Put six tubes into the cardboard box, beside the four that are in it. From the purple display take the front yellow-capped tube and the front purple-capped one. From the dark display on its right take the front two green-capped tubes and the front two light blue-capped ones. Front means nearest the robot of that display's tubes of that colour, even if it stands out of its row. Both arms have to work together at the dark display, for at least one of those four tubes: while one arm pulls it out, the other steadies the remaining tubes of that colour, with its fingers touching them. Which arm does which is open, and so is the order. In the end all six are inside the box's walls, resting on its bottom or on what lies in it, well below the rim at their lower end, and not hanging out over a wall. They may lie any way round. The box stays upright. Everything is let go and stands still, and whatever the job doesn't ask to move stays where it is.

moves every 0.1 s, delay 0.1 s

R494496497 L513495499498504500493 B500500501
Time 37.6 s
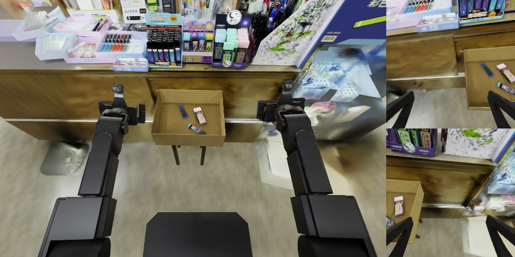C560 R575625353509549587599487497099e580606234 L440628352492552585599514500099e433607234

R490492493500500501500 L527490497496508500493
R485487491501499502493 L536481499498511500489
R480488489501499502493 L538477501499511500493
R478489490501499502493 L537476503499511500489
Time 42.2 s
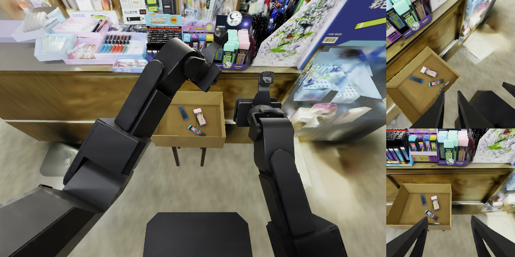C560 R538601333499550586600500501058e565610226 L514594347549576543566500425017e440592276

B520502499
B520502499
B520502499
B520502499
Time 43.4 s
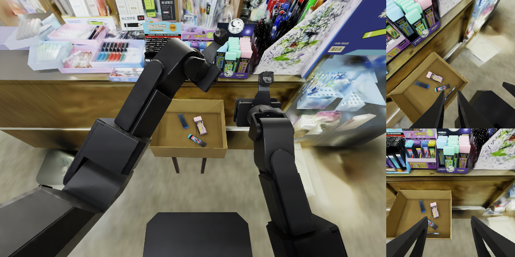C560 R538601337500550586600500500058e564611230 L513595351549576542565500424017e439593281

B520502499
B520502498
B520502498
B521503499
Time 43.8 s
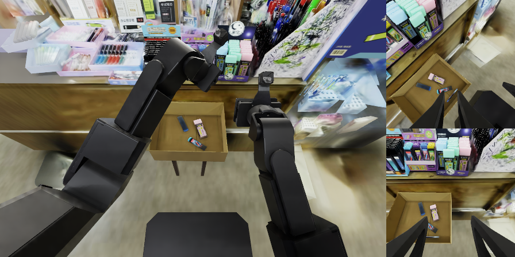C560 R540600333500550586600500500058e566609227 L515593348549576542565500424017e441592277

B521503499
B521503499
B521502499
B520502498
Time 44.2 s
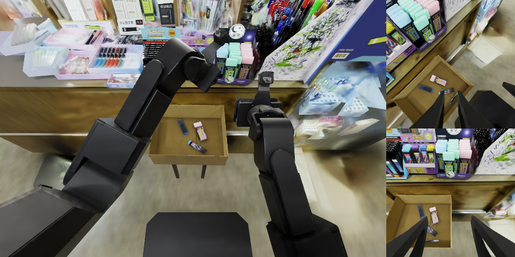C560 R540600333499550586600500501058e568610227 L515594348549576543566500425017e442592276

B520502498
B520502499
B520502499
B520503499
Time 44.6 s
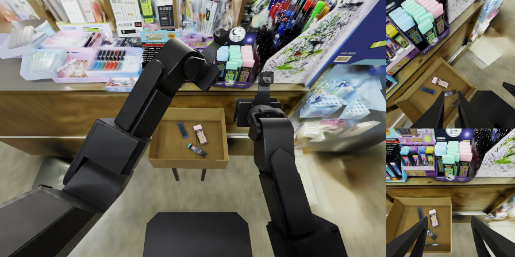C559 R540599335499550586600500501058e567608228 L515593349549576543566500425017e442591278

B520503499
B520503498
B520502498
B521502499
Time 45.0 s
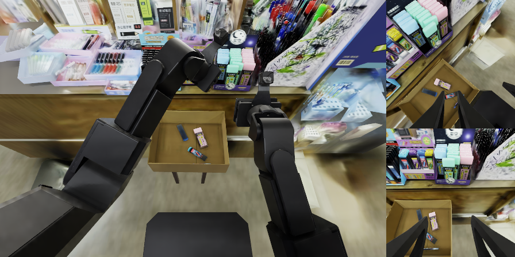C559 R540600333500550586600500500058e566609227 L516594348549576542565500424017e441592277

B521502499
B521502499
B521502499
B520502498
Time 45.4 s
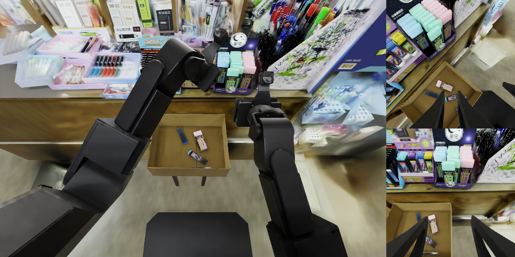C560 R540600334499550586600500501058e567609228 L515594349549576542566500424017e442592278

B520502498
B520503499
B520503499
B520503499
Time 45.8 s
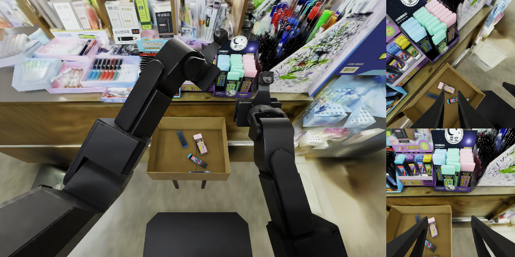C561 R545599333499550586600500502058e573609226 L520593347548576543566500425017e447591275

B520502499
B520502498
B520502498
B521502498
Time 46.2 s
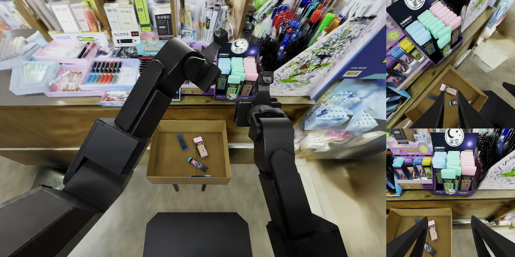C560 R538600334499550586600500501058e565609228 L513593349549576543566500425017e440592277

B521502499
B521503499
B521503499
B520503499
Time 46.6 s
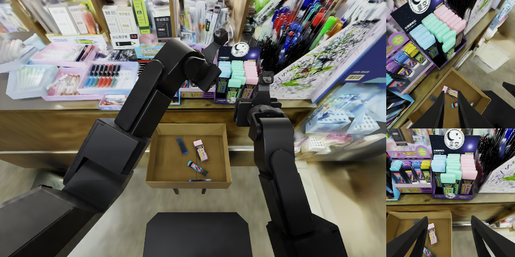C560 R539597331499550586600500501058e566606225 L514590346549576542566500425017e441589274

B520502499
B520502498
B520502498
B520502498
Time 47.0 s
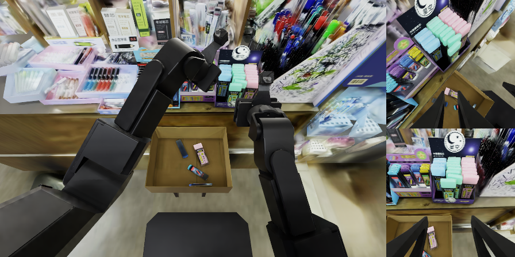C560 R543601330499550586600500501058e570611223 L518595344549576542566500425017e445593273

B520502499
B520502499
B520503499
B521503499
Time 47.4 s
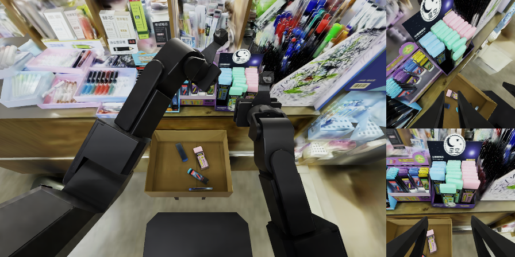C559 R541600335500550586600500500058e568609228 L517593349549576542565500424017e443592278

B521503499
B521502499
B521502498
B520502498
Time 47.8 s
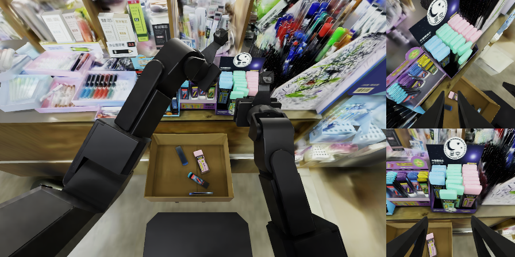C561 R542596331500550586600500501058e569605225 L518590346549576542565500424017e444588275

B520502498
B520502499
B520502499
B520503499
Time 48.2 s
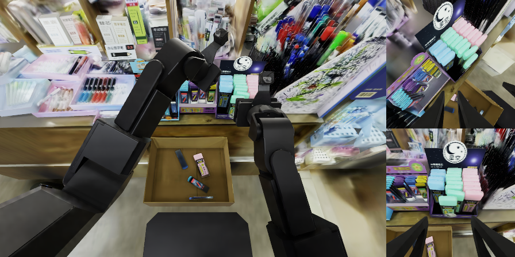C561 R543600332499550586600500501058e570609226 L518594347549576542566500425017e444592276

B520503499
B515502499
B511502499
B506501499
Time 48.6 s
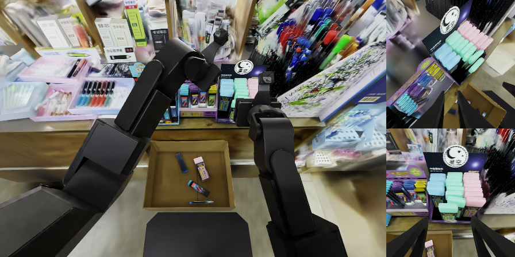C560 R540600334500550586600500500058e567609227 L516594349549576542565500424017e442592277

hold
hold
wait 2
R499504501502500501500 L511507506500501500500
R499508503504501501500 L522513512
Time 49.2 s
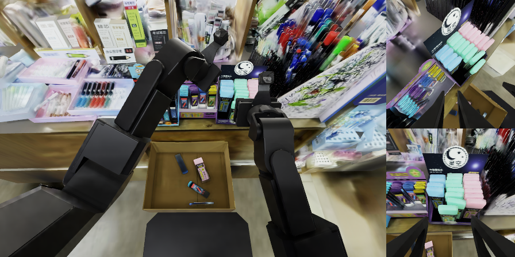C560 R540599334500548588600500500058e567609226 L516595348550576542565500424017e443591278

R498514502502502500500 L529517515499502501500
R497521501500502500500 L534513515e518487520
R495521501501501501500e501500496 L532513516500502501500e517485521
R494519501501501501500e501500497 L528516515500502502500
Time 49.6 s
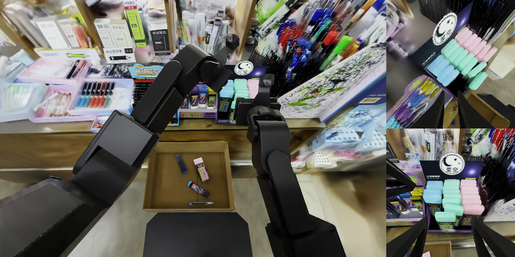C560 R541601336503541591600500496058e567609226 L527602354550576541563500423017e448589283

R493519501500500500500 L532515514499502501500
R497519501500501500500 L531514513
R497516499 L521508510
R496515498 L515508508
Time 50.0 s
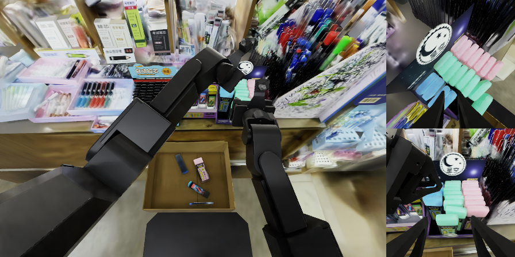C560 R540604338504538592600500496058e567609226 L537607359551577539562499422017e455584288

R497512499e504500501 L515509508501501501500e507487513
R497512500499501501500e505500502 L517507507e508485515
R496510500 L513503507
R498510501 L509504506
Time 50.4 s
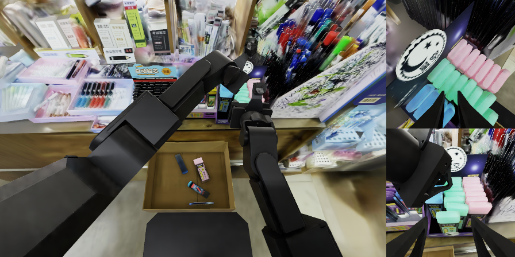C560 R540607338505538592600501494058e567609226 L540611362550577539562500421017e457581291

R499509502 L510505502
R499509503 L509504502
R499508503500500500500 L508501502e503492507
R499508504 L506503502e502491508
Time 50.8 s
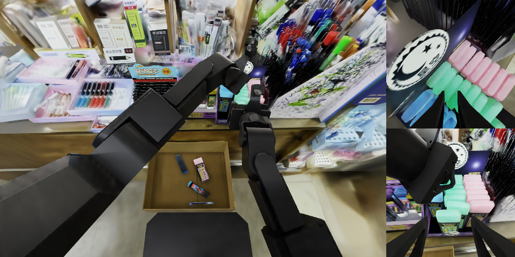C560 R539608338505537593600500494058e568609226 L543614362551577539562499422017e458580292

R499511503e505500504 L503506502
R499510503500501500500e505499505 L498507504
R499506502 L498507502
R498506500 L498506501
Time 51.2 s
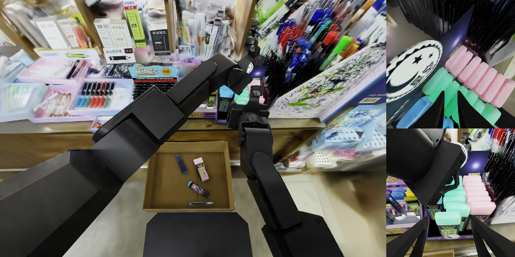C560 R540609339506536593600501493058e568609227 L544614363552576540561500421017e459578294

R499505500 L498507501
R499505500 L498506501
R499505500 L498506501
R499504500 L498506501
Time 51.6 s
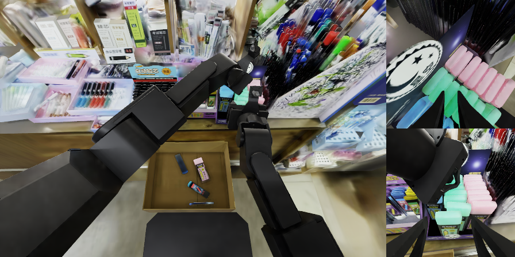C560 R539610339506537593600500493058e568609228 L544614363552576540561500421017e459578294

R500502500 L498506500
L498506500
L498506500
L498506500
L498506500
L498506500
L498506501
R500505503 L498505501
R499509505500499500500 L498506500
